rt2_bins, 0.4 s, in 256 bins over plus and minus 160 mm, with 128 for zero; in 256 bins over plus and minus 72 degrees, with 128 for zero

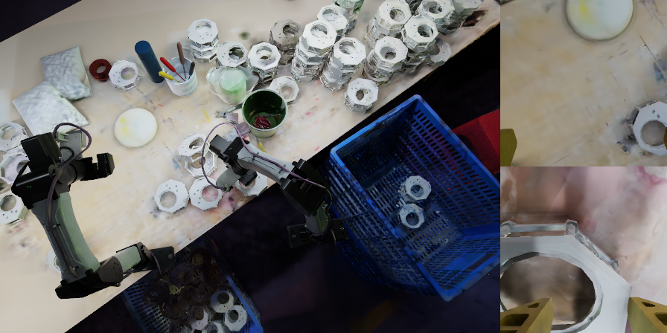R 247 -73 50, -3 -4 -100, 80 59 -5, 48. L 279 358 302, 46 1 -89, -1 -100 -1, 94. Camera -43 -60 1133, 28 -4 -96, -15 -99 0

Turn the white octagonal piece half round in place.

0 128 128 121 128 128 128 127 128 128 128 128 128 128 0
